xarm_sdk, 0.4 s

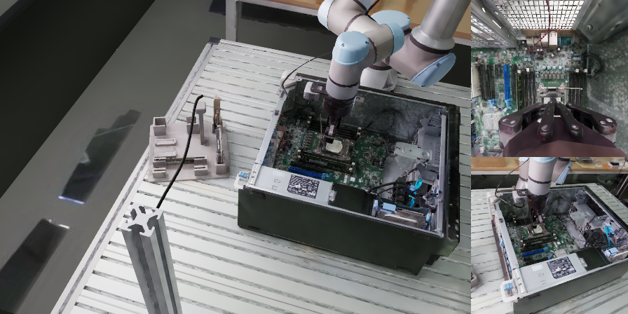R 331 -82 56, 0 0 -100, -100 0 0, 0. Camera 1239 -78 998, -62 -19 -76, -30 95 1
arm.set_servo_cartesian([331.2, -81.9, 55.8, -180.0, -0.2, -90.1])
arm.set_gripper_position(4)

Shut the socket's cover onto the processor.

arm.set_servo_cartesian([329.9, -99.2, 65.2, -180.0, -0.1, -90.1])
arm.set_gripper_position(1)
